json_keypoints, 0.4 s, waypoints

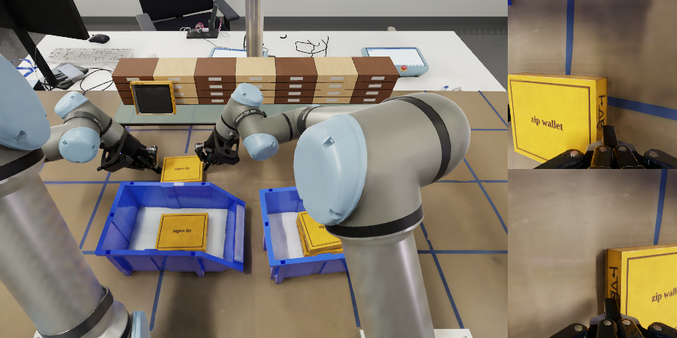R 588 154 33, -4 47 -88, -7 88 47, 0. L 575 308 32, 4 -47 -88, -6 88 -47, 0. Camera 0 0 759, 62 0 -78, 0 -100 0
{"right": {"points": [592.5, 97.7, 138.7, 588.5, 145.0, 28.0, 587.2, 162.6, 37.4]}, "left": {"points": [571.1, 363.6, 138.0, 574.6, 316.5, 27.2, 575.9, 298.9, 36.6]}}

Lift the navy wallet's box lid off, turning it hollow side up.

{"right": {"points": [591.8, 99.1, 152.5, 587.8, 146.1, 41.7, 586.4, 163.7, 51.1]}, "left": {"points": [571.7, 361.8, 152.3, 574.6, 314.8, 41.4, 575.9, 297.1, 50.8]}}
